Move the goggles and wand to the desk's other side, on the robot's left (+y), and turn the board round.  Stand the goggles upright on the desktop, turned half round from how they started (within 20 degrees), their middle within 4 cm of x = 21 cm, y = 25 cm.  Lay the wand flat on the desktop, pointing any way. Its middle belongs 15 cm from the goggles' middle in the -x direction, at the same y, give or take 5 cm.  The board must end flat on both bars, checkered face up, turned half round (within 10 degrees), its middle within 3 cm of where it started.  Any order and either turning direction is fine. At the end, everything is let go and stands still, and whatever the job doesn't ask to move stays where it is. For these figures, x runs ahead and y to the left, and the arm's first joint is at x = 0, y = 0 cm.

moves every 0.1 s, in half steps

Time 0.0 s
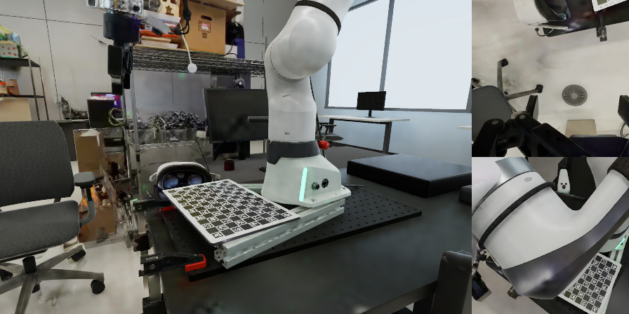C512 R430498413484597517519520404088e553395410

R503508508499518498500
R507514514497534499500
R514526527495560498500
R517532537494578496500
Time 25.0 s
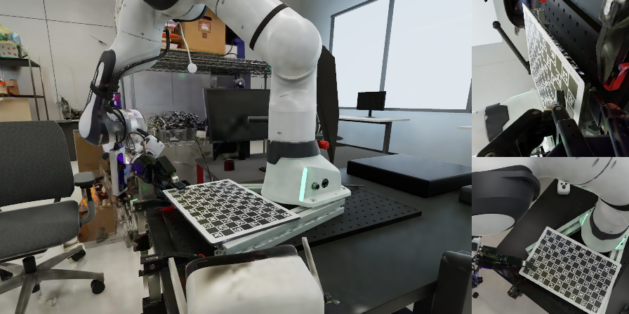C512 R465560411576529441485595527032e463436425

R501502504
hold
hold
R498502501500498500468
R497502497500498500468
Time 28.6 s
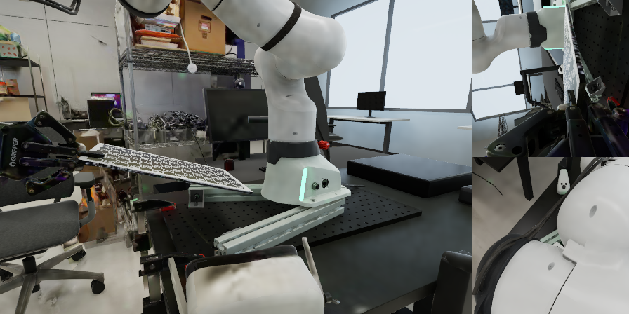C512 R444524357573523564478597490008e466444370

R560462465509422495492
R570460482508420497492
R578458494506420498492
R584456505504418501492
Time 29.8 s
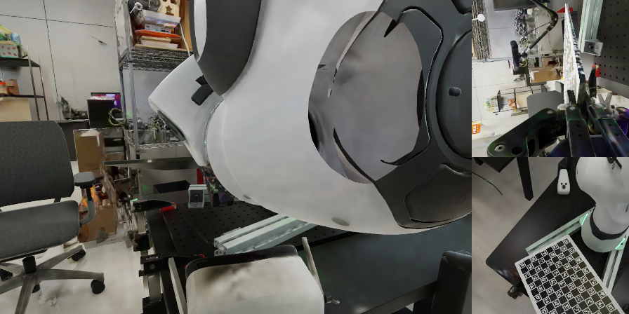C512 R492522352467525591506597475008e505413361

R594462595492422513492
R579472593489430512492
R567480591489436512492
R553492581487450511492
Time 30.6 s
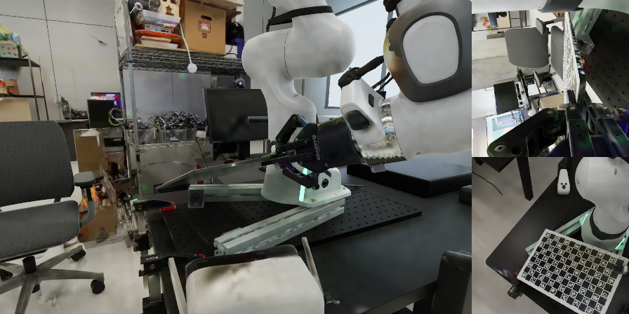C512 R514529373427533560520594472008e530399373

R510552505486498503492
R510566492485500501492
R512582485483500500492
R514594480482500496492
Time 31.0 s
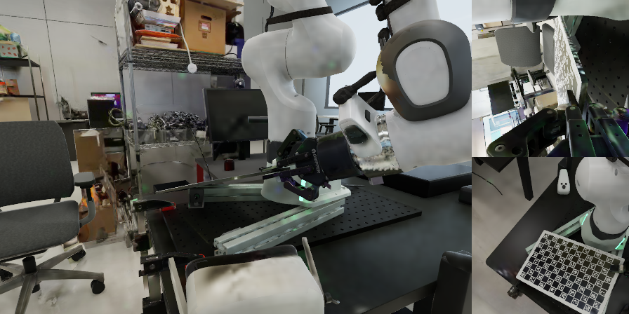C512 R514536374427536557520592467009e527402368

R521602476478502493492
R526604472475502490491
R528598471475504490489
R527582474480504492487
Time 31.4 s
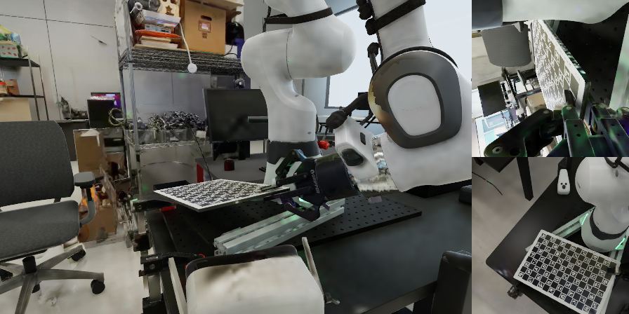C512 R515547373427541555523590463015e523408359

R525568474484504495486
R524552477486504496485
R522542478486504496484
R519534476486504496484
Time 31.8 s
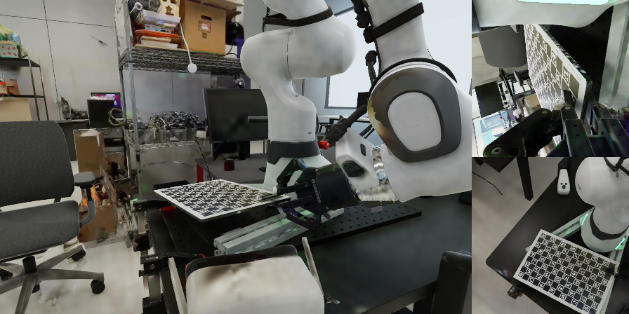C512 R515550373427542554524590463017e522411355

R519530476486506496490
R517530477486506496490
R517530477486506496490
R517530477486506496490
R519530476486504496490
R519530476486504496490
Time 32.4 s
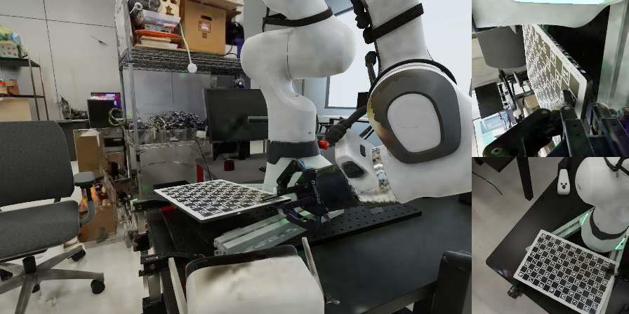C512 R516551373428542554524589462017e521412355

R517526477486504496490
R517524477488504496490
R516522478488504496490
R516522478489504498490
R516520478489504498490
R516520480489502498490
R516520480490502497490
R516520480490502497490
R516520480490502497490
R516520480490502497490
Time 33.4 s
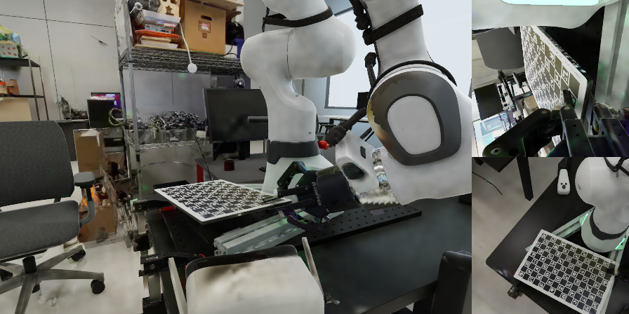C512 R516552373428543554523589460018e521412354

R516520480490502497490
R512518481490502497490
R509512484493500498490
R505506490
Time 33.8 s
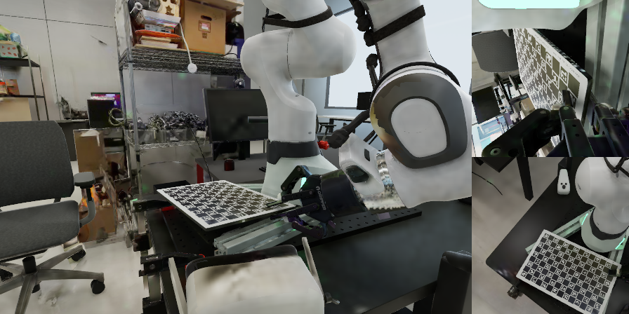C512 R518554371429546554524587457020e520413353

R500502494
R500500494
R498500494
R498500494
R498498494497500499514
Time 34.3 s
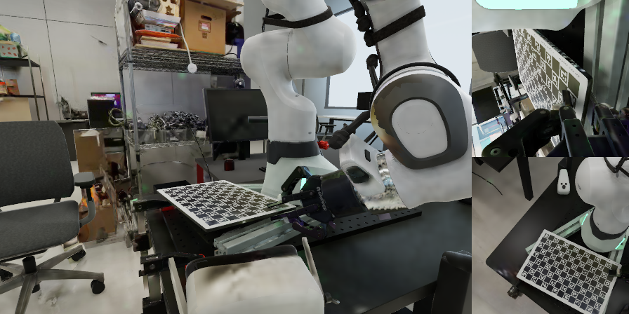C512 R518554371429546554524587457020e520413353

R498496494497500499507
R498496494497500499507
R498494494498500501506
R496494495
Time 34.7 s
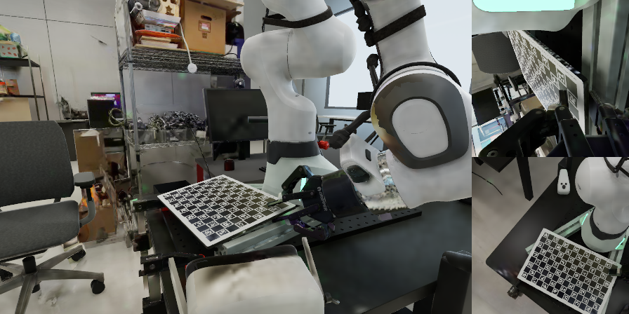C512 R518554371430546554523587456026e520413353

R496494495
R496494495
R496494495
R496494495
R496494495
R504494488
R514492480
R531480468
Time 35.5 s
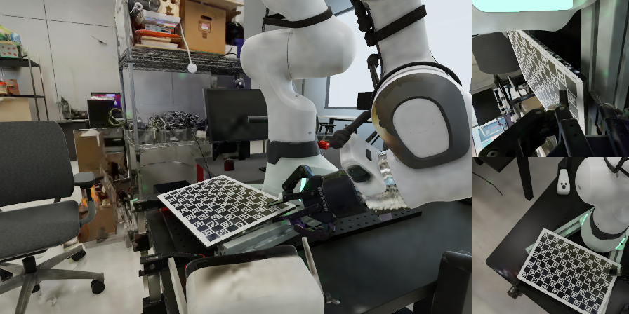C512 R519554370430547554523586455026e521413353

R549466458
R555430458
R550390468509498501500
R514362472511504501511
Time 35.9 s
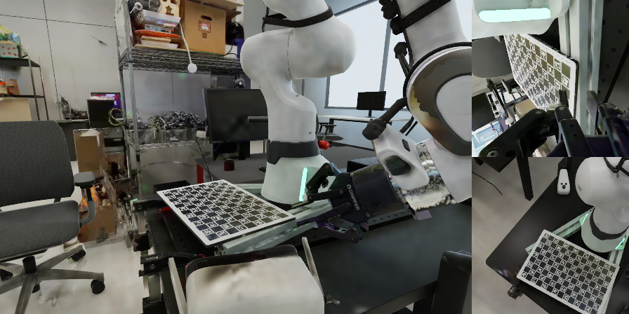C512 R530550362432551553526584451028e524411356

R481346470510512499511
R426364469509532490540
R384386470509548484540
R346418483507564477538
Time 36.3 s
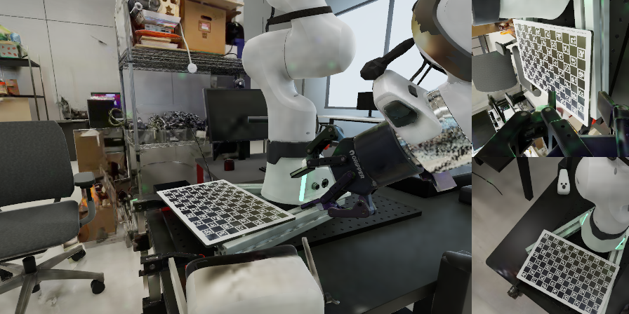C512 R523536353444556561522581446054e526401371

R329444495506574468529
R326464518502578463519
R332474535499578460510
R349482565503566459500
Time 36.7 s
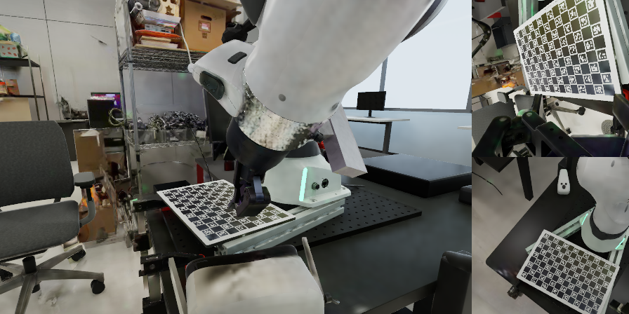C512 R494533352480564574510576436078e518399379

R367486588507554458500
R396494621516536454500
R420504642522522448500
R444510663525510443500
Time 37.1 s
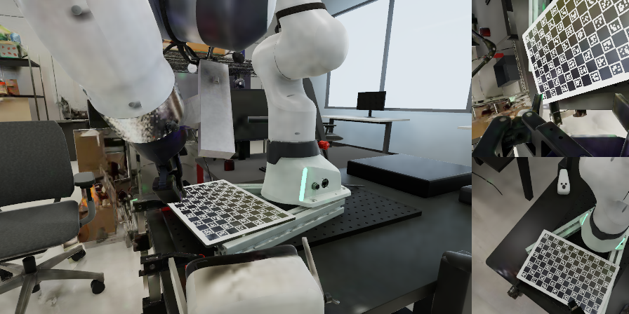C512 R474534367507564577510576436078e508400383

R453508677526504440500
R472506688523502437500
R484504694518502437500
R507504699511500435500
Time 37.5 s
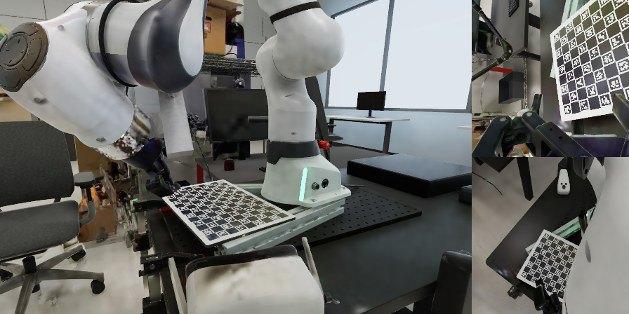C512 R466539392524554581527576441078e497403387

R524502699505500435500
R548504695499500435500
R563508690490500436500
R585512680482500436500
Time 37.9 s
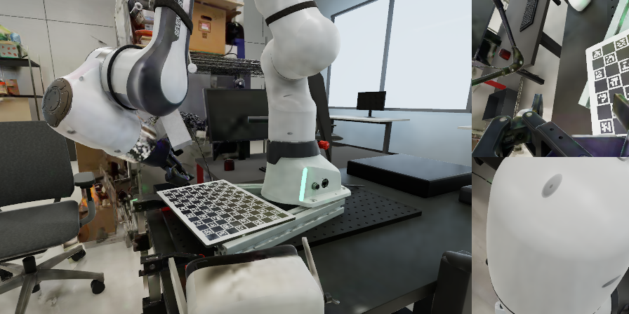C512 R469543420538547580546565440078e491405394

R600512675477502438500
R621514661472502442500
R634514650467502446500
R652514634460502450500
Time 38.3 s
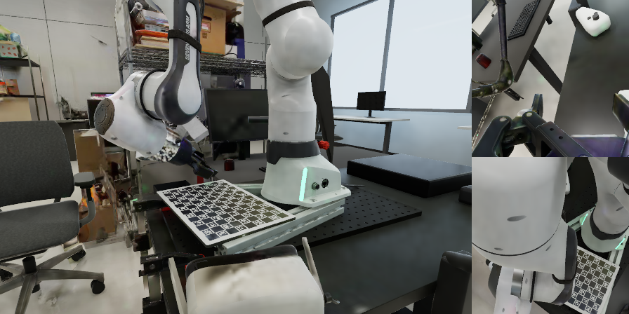C512 R482549444551546573558544431078e489405404

R664512619455502454500
R672510599450500460500
R677508583448500467500
R662502558453500474500
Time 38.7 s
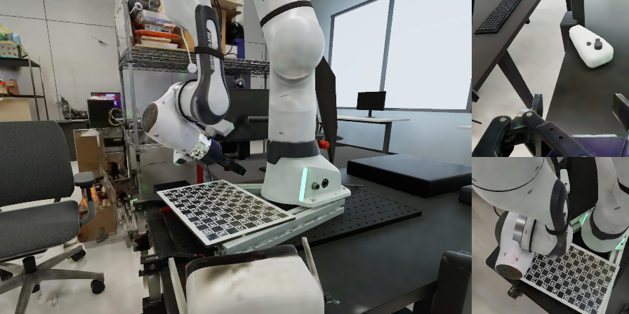C512 R504555460560552561562517424078e491405415

R645498539457502479500
R598488519469500485500
R559480505482498489500
R532476500491496493500
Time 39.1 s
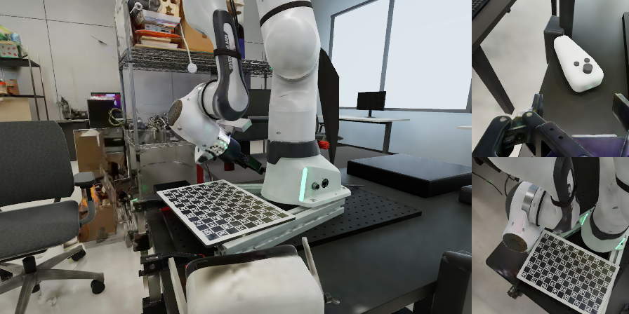C512 R517557464564557552561504421078e496403421

R520476497496496493500
R521476499496496493500
R521476499496496493500
R521474499497496491500
R522474501497496491500
R522474501497496491500
R522474501497498492500
R522474501497498492500
R522474501497498492500
R522474501497498492500
R522474501497498492500
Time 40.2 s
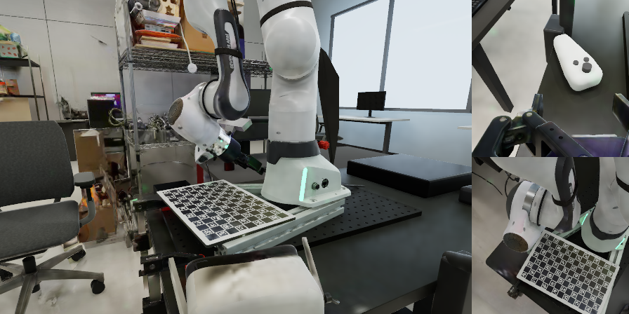C512 R517557463563557552562503422078e497403421

R522474501497498492500
R518478502498498494500
R511484502
R507490502
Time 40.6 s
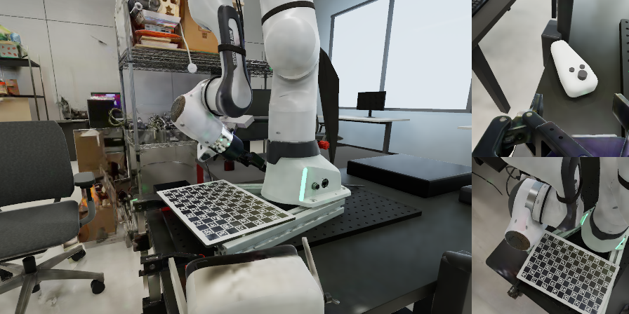C512 R519555463564557552563500422078e500401421

R506492504
R504494505
R504494505
R504494505
R504494505
R504494505
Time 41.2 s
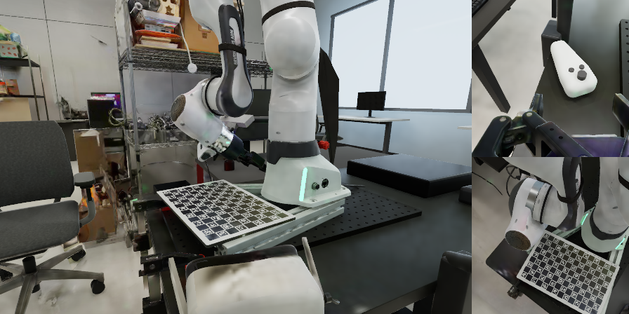C512 R519555463564557552563500422078e500401421

R504494505
R503496503
hold
hold
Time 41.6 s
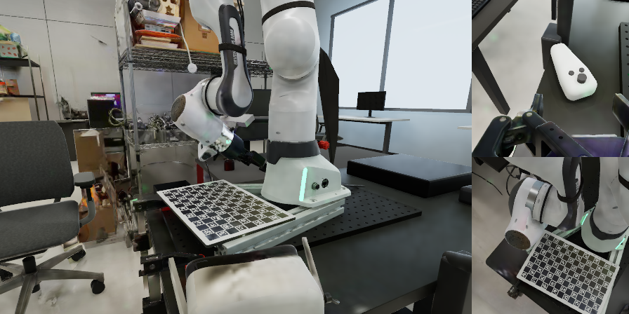C512 R520554464564556552563500422078e501401421

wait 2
R516504509
R531508517502498499500
R552514529502496499510
R569520535502496499510
R578528537501496502507
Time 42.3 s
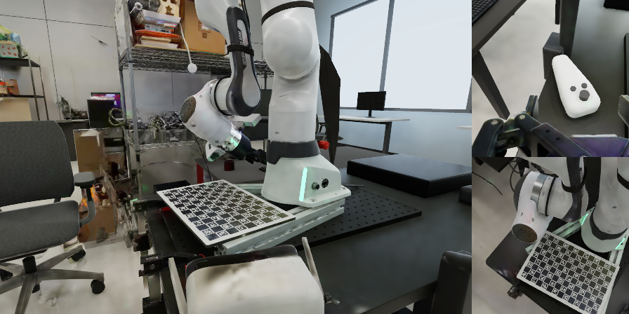C512 R526554469563555555566499425088e502401424

R579536534
R569546527499500504500
R559550524
R543556521
